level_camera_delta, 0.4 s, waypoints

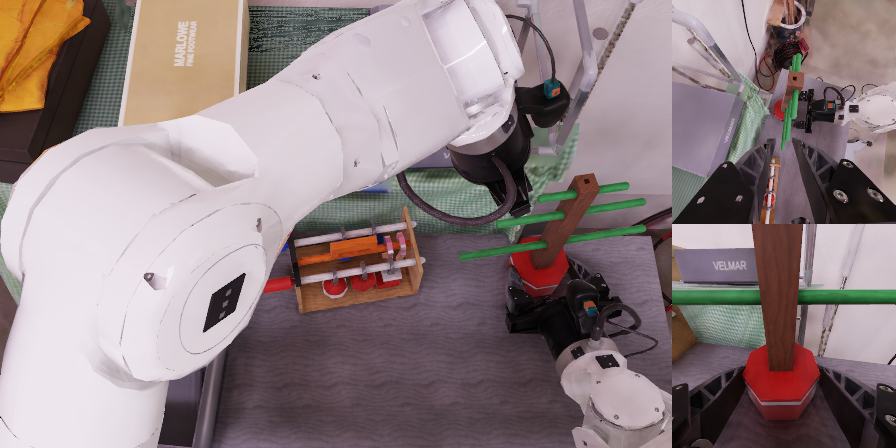R 278 943 395, -15 38 91, 99 0 16, 72. L 185 705 392, 39 92 6, 28 -6 -96, 28. Camera 876, 0 90 44, 100 0 0

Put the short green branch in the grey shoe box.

R500500500500500500459 L546487501506511501501
